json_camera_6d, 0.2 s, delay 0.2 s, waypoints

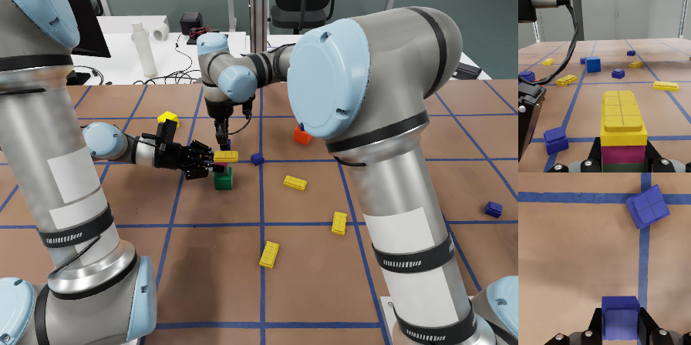R -108 -92 944, 1 70 72, 3 72 -70, 32. L -105 -23 838, 97 16 20, 2 73 -69, 32. Camera 668, -1 -69 -72
{"right": {"position": [-0.108, -0.092, 0.944], "rotation": [1.000, -0.026, 0.010, 0.025, 0.715, -0.698], "gripper": 0.032}, "left": {"position": [-0.105, -0.023, 0.838], "rotation": [0.256, -0.669, -0.698, 0.018, 0.726, -0.688], "gripper": 0.032}}

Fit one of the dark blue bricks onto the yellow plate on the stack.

{"right": {"position": [-0.107, -0.103, 0.801], "rotation": [1.000, -0.011, 0.000, 0.008, 0.716, -0.698], "gripper": 0.000}, "left": {"position": [-0.105, -0.023, 0.838], "rotation": [0.260, -0.672, -0.693, 0.022, 0.722, -0.692], "gripper": 0.000}}
